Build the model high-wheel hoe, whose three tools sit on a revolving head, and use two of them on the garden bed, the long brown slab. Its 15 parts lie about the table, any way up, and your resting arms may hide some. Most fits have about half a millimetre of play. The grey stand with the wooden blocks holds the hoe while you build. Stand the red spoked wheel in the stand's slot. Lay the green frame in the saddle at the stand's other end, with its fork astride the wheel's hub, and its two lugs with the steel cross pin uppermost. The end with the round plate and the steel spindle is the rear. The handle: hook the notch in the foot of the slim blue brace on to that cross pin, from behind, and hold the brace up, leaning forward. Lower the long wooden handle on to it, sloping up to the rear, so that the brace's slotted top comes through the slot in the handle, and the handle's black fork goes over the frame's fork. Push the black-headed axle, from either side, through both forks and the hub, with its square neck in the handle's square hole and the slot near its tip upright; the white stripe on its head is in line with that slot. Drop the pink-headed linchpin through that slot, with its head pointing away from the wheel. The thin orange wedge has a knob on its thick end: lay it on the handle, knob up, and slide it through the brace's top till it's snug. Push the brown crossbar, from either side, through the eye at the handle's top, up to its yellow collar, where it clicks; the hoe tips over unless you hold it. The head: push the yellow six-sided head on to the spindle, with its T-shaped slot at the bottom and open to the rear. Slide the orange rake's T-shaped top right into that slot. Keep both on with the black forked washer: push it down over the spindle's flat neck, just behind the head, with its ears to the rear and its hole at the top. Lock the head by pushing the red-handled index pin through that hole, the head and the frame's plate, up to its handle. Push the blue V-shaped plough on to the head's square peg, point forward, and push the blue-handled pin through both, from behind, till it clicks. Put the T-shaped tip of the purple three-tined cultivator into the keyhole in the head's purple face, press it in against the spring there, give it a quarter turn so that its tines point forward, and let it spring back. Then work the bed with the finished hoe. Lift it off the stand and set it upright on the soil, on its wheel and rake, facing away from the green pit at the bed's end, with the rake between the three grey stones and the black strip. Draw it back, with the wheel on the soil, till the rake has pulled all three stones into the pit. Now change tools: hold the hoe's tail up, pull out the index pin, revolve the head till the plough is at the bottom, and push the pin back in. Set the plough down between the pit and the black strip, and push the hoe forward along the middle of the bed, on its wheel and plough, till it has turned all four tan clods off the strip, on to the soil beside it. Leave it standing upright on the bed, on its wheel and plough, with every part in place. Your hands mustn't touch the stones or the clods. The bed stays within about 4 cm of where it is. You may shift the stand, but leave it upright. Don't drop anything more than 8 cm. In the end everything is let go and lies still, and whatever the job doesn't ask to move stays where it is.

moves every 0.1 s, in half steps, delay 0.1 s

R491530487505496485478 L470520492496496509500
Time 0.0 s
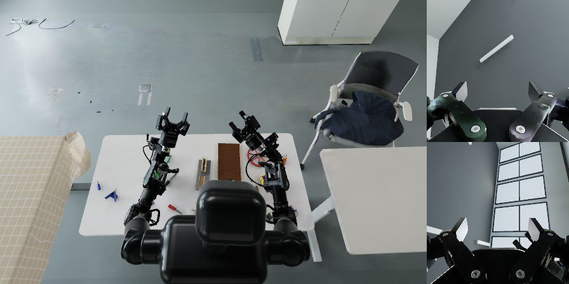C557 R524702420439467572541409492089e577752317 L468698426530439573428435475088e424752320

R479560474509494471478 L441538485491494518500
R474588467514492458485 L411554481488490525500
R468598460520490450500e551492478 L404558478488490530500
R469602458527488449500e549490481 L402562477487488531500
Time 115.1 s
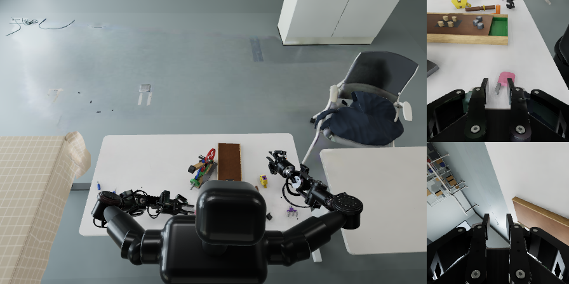C557 R578774411471550582532425557028e618704310 L480814349587549501500502400030e400727325

hold
hold
hold
hold
L501500498502500501469
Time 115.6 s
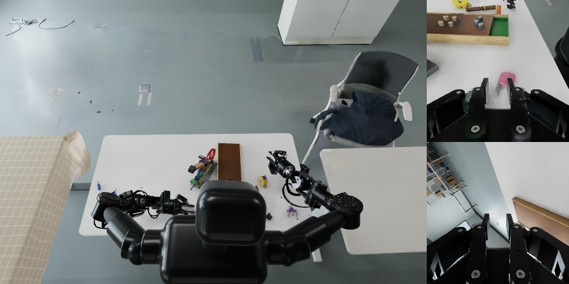C557 R578774411471550582532425557028e618704310 L480814349587548502501502400030e400728324

L501500498502500501469
L500500500500498500483
L497500501500498500495
L497500501499500502495
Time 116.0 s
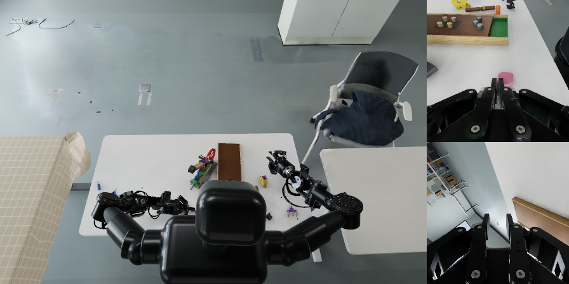C557 R578774411471550582532425557028e618704310 L480814349587548502501503400005e400728324

L497500501499500502495
hold
hold
hold
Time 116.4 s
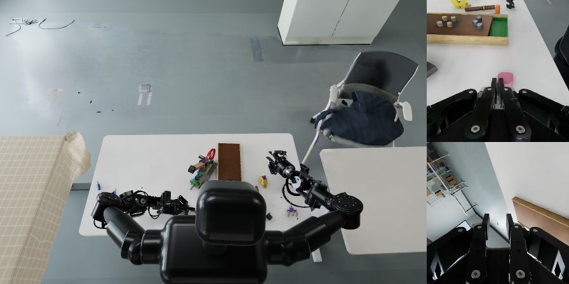C557 R578774411471550582532425557028e618704310 L480814349587549502500502400005e399727324

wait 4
L500482500
L500466500
L499458502
L499456502
L499474502
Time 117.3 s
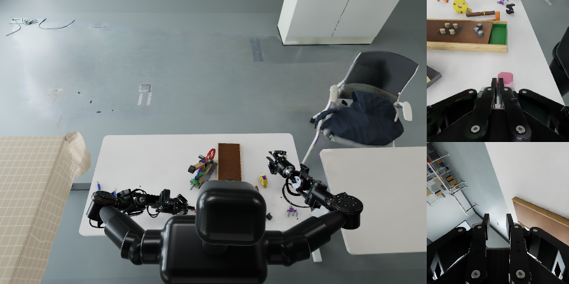C557 R578774411471550582532425557028e618704310 L480808348587549501501502400005e397723324

L501492503
hold
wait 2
R476482499488500516492 L484470515499488493495
R452464499476502535492 L468442529498478486495
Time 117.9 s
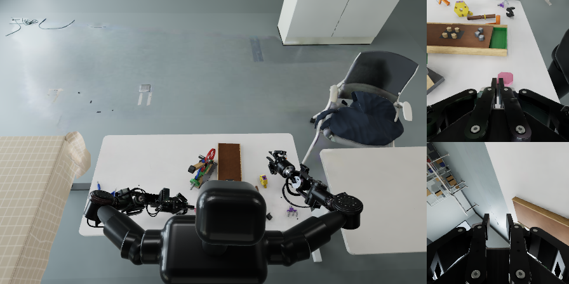C557 R577774411470551580534427559027e618704310 L480804349588548503502502400005e395720323

R432440503471504546494 L450426538501474485495
R424438501466504552500 L445418540502474486495
R421432502467504555500 L442412543505476489495
R424436501465504554500 L442412543509480491495
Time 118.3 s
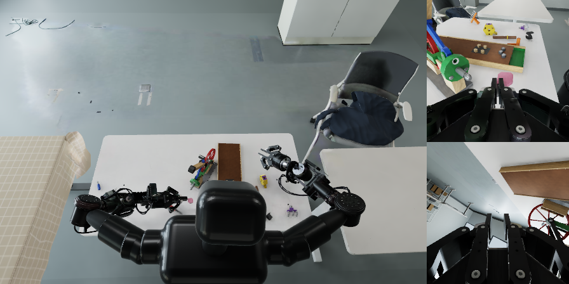C557 R563764410453555569557460572021e617701312 L470789357590539519521501402005e388712316

R422436500465504554500 L448414553515486496495
R421436502465504554500 L452418561521490503495
R420438499463504553500 L474432581524496510495
R422438500463504553500 L493450597527500513495
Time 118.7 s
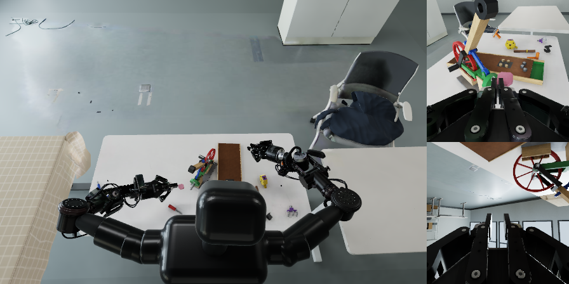C557 R546751410433549556567506574020e615702316 L460772369588535532530511405005e385702310

R420436499465504554500 L515454603528500511495
R421438497464504556500 L527454600524498510495
R430448497468504549500 L538444592522498504495
R441456498471504542500 L543434585523496498495
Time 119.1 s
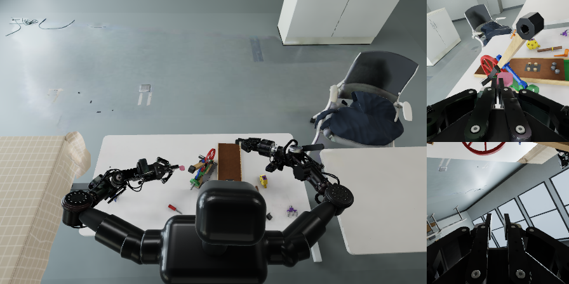C557 R531739409419534548559547566020e611705321 L462764387585536539530528409005e387701315

R454466498477502533500 L547426574523496493495
R466478497482500523500e489502513 L549420564520496490495
R485492499490500511500e494494508 L553414555519496483495
R496498500 L558412546519498478495
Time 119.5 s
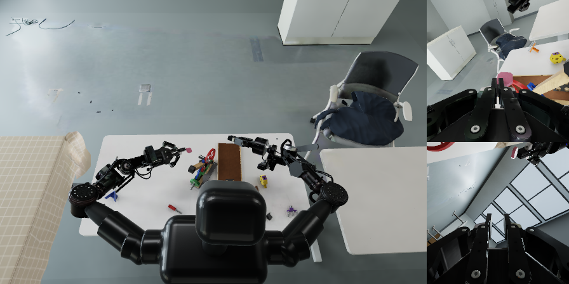C557 R521732409413521545545571554020e608708324 L472746405584524548536542417005e392702323

L571422537518502473495
L582428533517504468495
L598462523511508468495e554564548
L607490514507512468495e570582549
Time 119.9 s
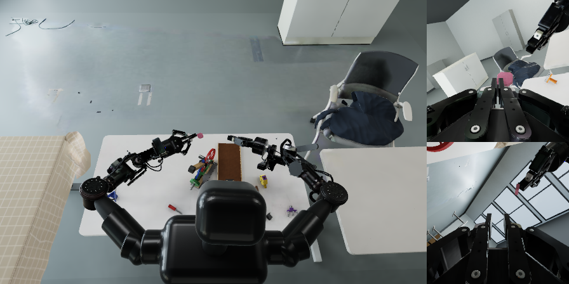C557 R521732409413521545545571554020e608707324 L487730413587500549544544422005e399707330

L594512503503512475495
L577520497500510482495
L556518494499506488495
L546516493500504491495
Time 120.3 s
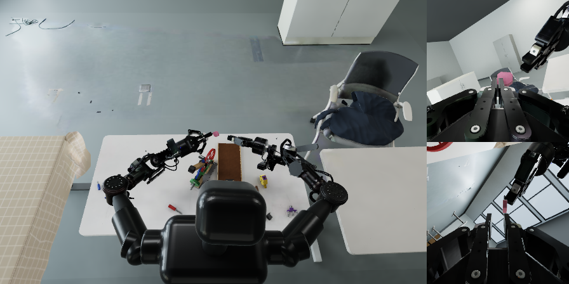C557 R521732409413521545545571554020e608707324 L504731414589485543545539420005e410719337

L524508496e519532498
L508504497e505522494
hold
hold
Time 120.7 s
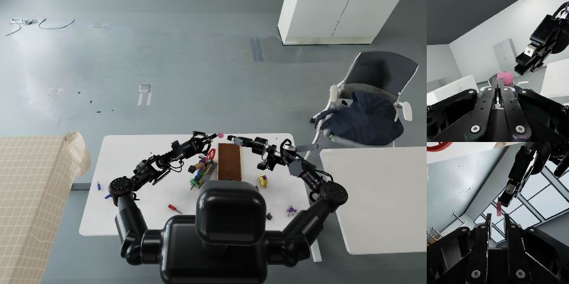C557 R521732409413521545545572554020e608707324 L508733413589482542545538419005e414724338

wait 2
R487504505501502503500
R474508507
R481510502
R487508505
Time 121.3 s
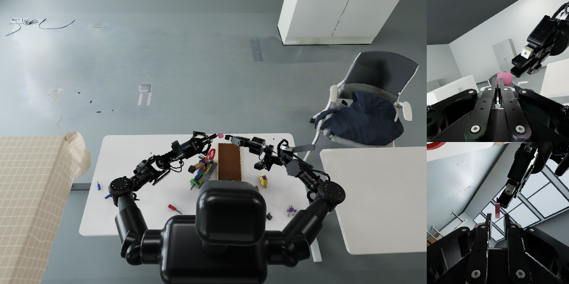C557 R518732410413520546544572554020e607709326 L508733413589482542545537419005e414724338

R487508509
R485506508
R493502505
R494504504
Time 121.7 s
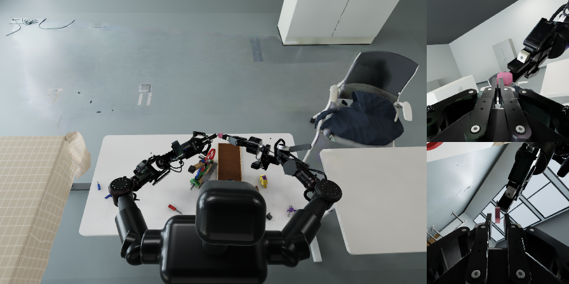C557 R515733411413519545544572554020e605710327 L508733413589482542545537419005e414724338

R490504506
R488504507
R488504507
R493504505
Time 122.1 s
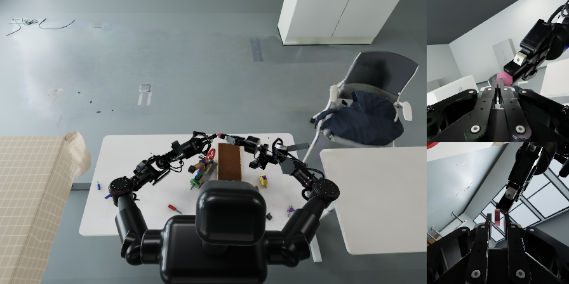C557 R513733412413519545544572554020e603710329 L508733413589482542545537419005e414724338

hold
hold
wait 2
R500502500500500500495
R500502500500500500495
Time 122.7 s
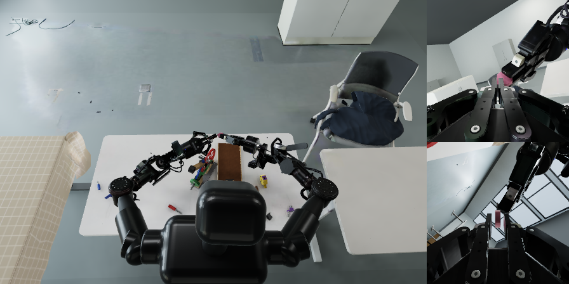C557 R512733413413520546544572554020e603710329 L508733413589482542545537419005e414724338

R500502500500500500491
R500500500499500502492
R501500498499500502494
R501502498500500500495
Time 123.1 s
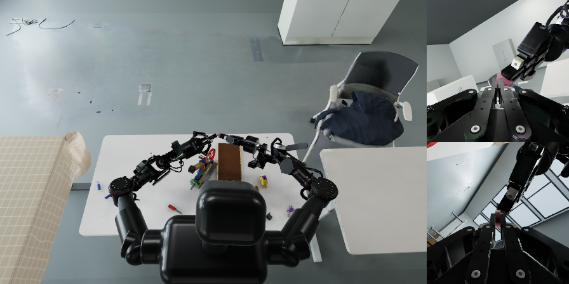C557 R512734413413519545544572554009e603710329 L508733413589482542545537419005e414724338

R502502501500500500495
R502500501500500500495
R501500498500500500495
R501500498500500500505
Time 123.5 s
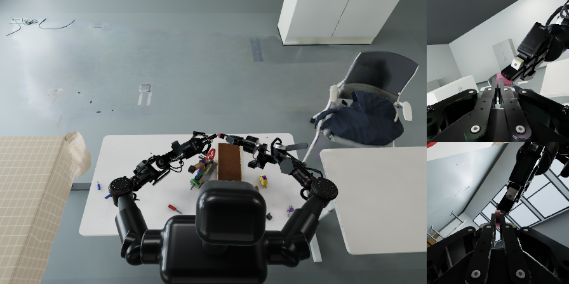C557 R512734413413519545544572554008e602710329 L508733413589482542545537419005e414724338

hold
hold
hold
hold
R500502500498502499490 L499500502500500500514
